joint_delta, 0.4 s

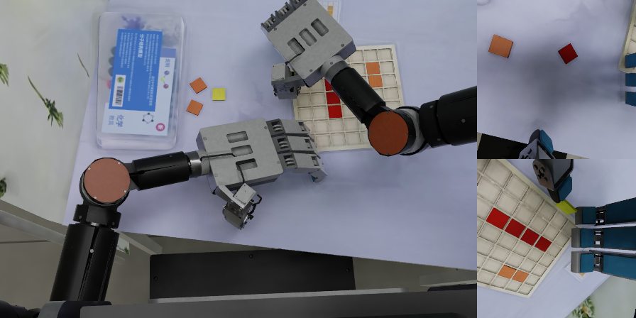R joints -30 92 136 63 -35 -59 -58, 518 -85 49, 4 -27 -96, -100 3 -5, 12, tips -100 -69 134, -90 -97 126, -59 -104 114, -34 -119 109. L joints -83 -111 -76 94 -49 -66 -102, 271 -3 33, -12 15 -98, 70 -69 -19, 142, tips -105 37 147, -155 202 129, -125 219 128, -95 235 127. Camera 85 36 907, 28 -1 -96, -4 -100 0

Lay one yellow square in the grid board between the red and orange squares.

R602461292606511403664499t500500500i500500500m500500500r500500500 Li501499501m500499500r500499500
